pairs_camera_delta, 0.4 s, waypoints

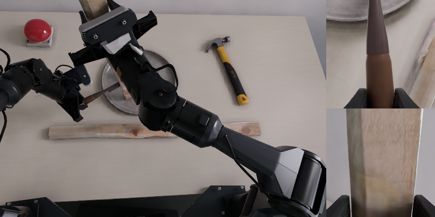R -122 -181 502, -51 -78 36, 86 -50 14, 49. L -244 -18 803, 24 28 93, 48 80 -36, 21. Camera 854, 9 -38 -92

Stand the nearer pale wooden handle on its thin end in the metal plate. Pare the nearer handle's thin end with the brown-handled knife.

R: position x=-2 y=+2 z=+18 rotation rx=-2.2 ry=+1.4 rz=+0.3 grip=-42 | L: position x=+4 y=+18 z=+54 rotation rx=-5.8 ry=-6.1 rz=+3.0 grip=-21
